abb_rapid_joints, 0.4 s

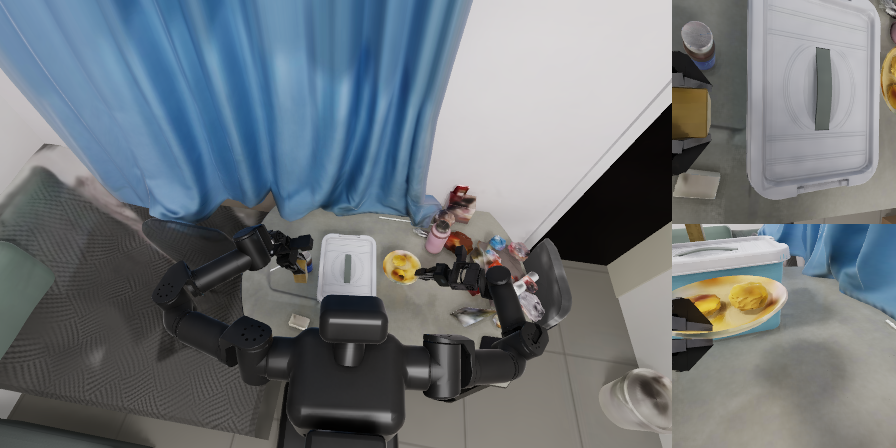R joints -26 -59 28 -75 -128 68 -9, 428 -278 148, 27 76 -59, -20 -56 -81, 7. L joints -65 68 -69 -124 28 48 -59, 389 179 230, -1 -45 -89, -100 0 1, 37. Camera -187 23 1410, 55 3 -84, 6 -100 1
T_ROB_R: MoveAbsJ [-25.6,-59.1,27.9,-74.7,-127.6,67.7,-9.0], vmax, fine, tool0;
T_ROB_R: g_MoveTo 6.6;
T_ROB_L: MoveAbsJ [-64.9,67.6,-68.5,-124.4,27.7,47.8,-59.5], vmax, fine, tool0;
T_ROB_L: g_MoveTo 36.8;

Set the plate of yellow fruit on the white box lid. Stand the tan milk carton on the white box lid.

T_ROB_R: MoveAbsJ [-26.4,-61.1,28.6,-87.1,-145.7,59.4,-26.8], vmax, fine, tool0;
T_ROB_R: g_MoveTo 0.0;
T_ROB_L: MoveAbsJ [-69.1,69.5,-61.5,-139.0,39.1,62.3,-55.9], vmax, fine, tool0;
T_ROB_L: g_MoveTo 27.9;
